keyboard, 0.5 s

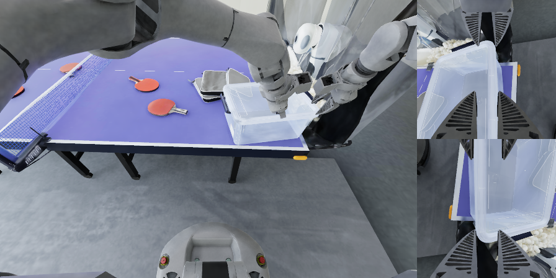R 452 434 561, 7 90 42, -14 -41 90, 44. L 295 433 537, 46 78 43, 14 42 -90, 45. Base. Head 0 48. Camera 651, 0 75 66, 100 0 0

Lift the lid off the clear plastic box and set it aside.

R> d1 f7 s2 x1 L> a3 f7 w1 x1
